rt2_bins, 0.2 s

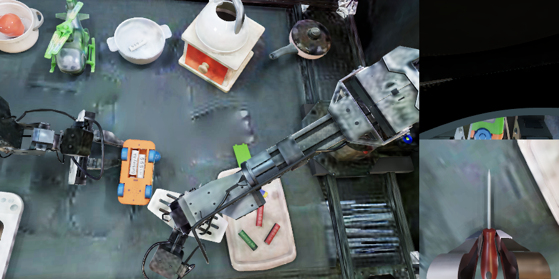R -174 -72 13, 5 -2 -100, -48 -88 0, 16. L -34 59 14, -4 -91 -41, 98 -11 16, 22. Camera -253 3 713, 33 -18 -92, -7 -98 17

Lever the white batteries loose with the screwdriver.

0 128 128 126 132 135 128 255 128 128 128 128 128 128 255
